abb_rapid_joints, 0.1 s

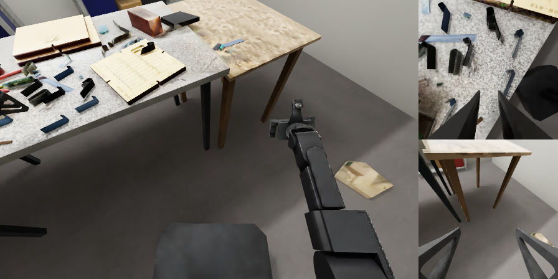R joints -6 9 1 -85 0 0 34, 610 -267 -50, 84 -8 -53, 1 -99 15, 100. L joints 33 -56 0 45 50 -62 -69, 555 588 85, 41 -21 -89, -45 -89 0, 32. Torso joints 40. Base. Camera 217 26 468, 51 0 -86, 1 -100 1
T_ROB_R: MoveAbsJ [-5.9,8.7,0.7,-85.3,-0.2,0.5,33.8], vmax, fine, tool0;
T_ROB_R: g_MoveTo 99.6;
T_ROB_L: MoveAbsJ [32.7,-55.6,-0.4,45.2,49.6,-62.1,-68.5], vmax, fine, tool0;
T_ROB_L: g_MoveTo 31.7;
Set_torso [40.0];
Set_base [0.0,0.0,0.0];

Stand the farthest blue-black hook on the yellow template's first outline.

T_ROB_R: g_MoveTo 99.4;
T_ROB_L: g_MoveTo 32.0;
Set_base [8.7,1.6,-1.1];
